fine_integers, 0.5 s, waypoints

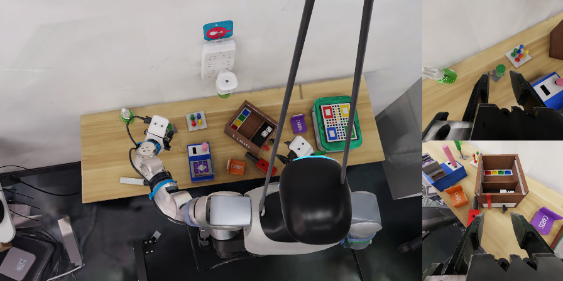R 214 -48 84, 47 64 -60, 79 -61 -2, 43. L 282 316 90, 70 -28 -65, -38 -93 -1, 33. Camera -71 178 1220, 27 0 -96, 0 -100 0
21434,-4817,8373,-22433,-10940,-10990,4262,28191,31600,8959,26759,-5301,12284,3332

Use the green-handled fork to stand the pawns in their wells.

21432,-4796,8379,-22448,-10936,-10977,4366,29507,30736,6485,26777,-5145,12079,3362
